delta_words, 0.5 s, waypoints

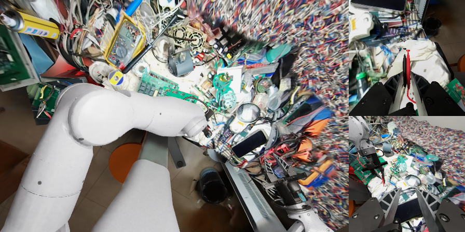R 355 538 -335, -23 74 63, 94 0 34, 30. L 144 745 -273, 35 87 -35, -71 0 -71, 16. Camera 770, 2 95 -31, 100 -2 0

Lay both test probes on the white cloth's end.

R right 0 close 1 L right 0 tipaway 0 open 14
